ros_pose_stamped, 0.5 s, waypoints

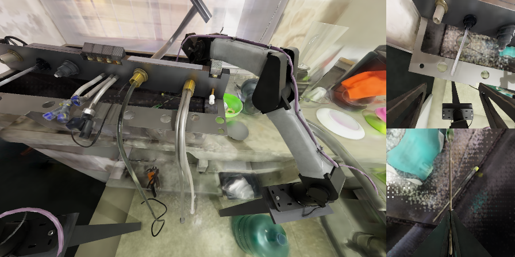R 498 -72 95, 28 28 -92, 85 37 38, 2. L 271 442 314, 45 -1 -89, 1 -100 2, 90. Camera -17 -15 463, 59 -13 -80, -13 -99 6
right_pose: {position: {x: 0.4978, y: -0.0721, z: 0.0954}, orientation: {x: 0.523, y: 0.827, z: 0.200, w: 0.045}}
right_gripper: {position: 0.0024}
left_pose: {position: {x: 0.2710, y: 0.4419, z: 0.3135}, orientation: {x: 0.973, y: 0.008, z: 0.231, w: 0.006}}
left_gripper: {position: 0.0896}

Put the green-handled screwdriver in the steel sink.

right_pose: {position: {x: 0.4900, y: -0.0759, z: 0.0861}, orientation: {x: 0.538, y: 0.823, z: 0.179, w: 0.027}}
right_gripper: {position: 0.0000}
left_pose: {position: {x: 0.2709, y: 0.4420, z: 0.3136}, orientation: {x: 0.973, y: 0.008, z: 0.231, w: 0.006}}
